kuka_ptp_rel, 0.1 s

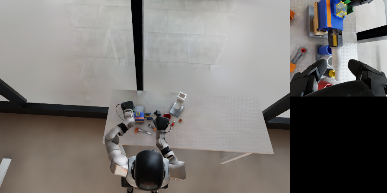R joints -17 -3 29 10 -54 28 -32, 363 -31 129, 64 43 -63, 71 -2 70, 38, tips -13 59 129, -14 105 127, -47 42 59. L joints -57 32 -56 17 13 57 -7, 398 127 123, 2 -19 -98, 100 6 1, 22, tips 6 69 124, 7 99 130, 45 42 56. Camera -99 14 1254, 48 3 -88, 6 -100 1

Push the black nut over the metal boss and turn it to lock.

R: PTP_REL {A1 0.56, A2 -0.51, A3 -2.19, A4 -0.89, A5 1.62, A6 0.90, A7 1.86}
R: GRIP(35.4)
L: PTP_REL {A1 -0.49, A2 0.48, A3 -0.10, A4 -0.96, A5 0.10, A6 0.91, A7 -1.08}
L: GRIP(33.0)
L: SET_index({index_x 0.2, index_y 0.9, index_z 0.3})
